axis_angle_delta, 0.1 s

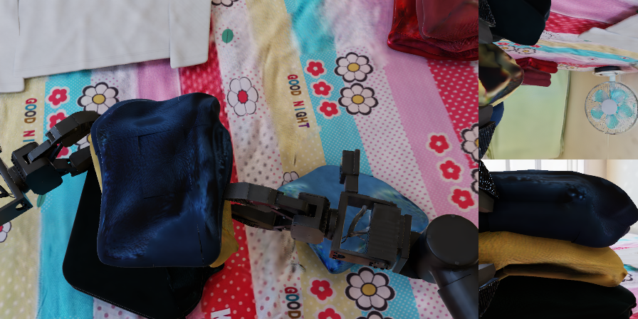R 410 0 145, 35 93 -11, -3 -10 -99, 53. L 571 207 129, 56 -83 -8, 5 -7 100, 61. Camera 155 2 819, 44 -4 -90, -8 -100 0

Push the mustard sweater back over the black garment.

right position: -0.8 0.7 0.2; rotation: 0.57 0.09 0.81 0.6; gripper: 5.2
left position: -0.1 -0.2 -0.2; rotation: 0.06 0.53 -0.85 0.5; gripper: 2.6
